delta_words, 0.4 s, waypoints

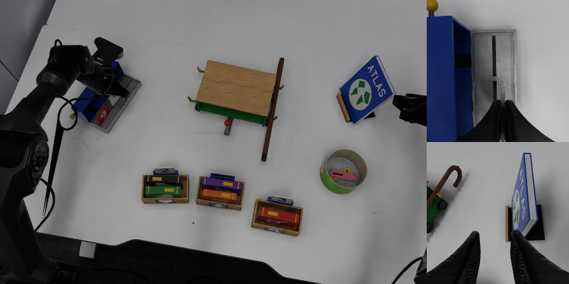R 410 726 400, -36 63 69, 93 26 24, 23. L -257 864 504, 13 96 24, 88 0 -48, 2. Camera 944, 0 92 38, 100 0 0

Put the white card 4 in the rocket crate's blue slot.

R close 1 L right 143 up 12 near 71 cw 29 tipleft 6 close 2
